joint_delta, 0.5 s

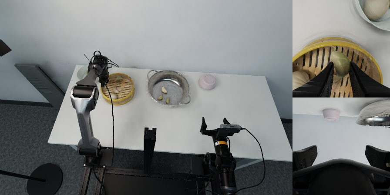R joints -1 2 -1 2 17 -4, 186 -297 187, 97 1 -25, -3 100 -4, 99. L joints -1 117 -91 6 61 -98, 437 329 100, 12 12 -98, 99 9 14, 24. Camera -188 26 981, 52 3 -86, 8 -100 1

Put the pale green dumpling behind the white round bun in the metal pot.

L497483510505494499489
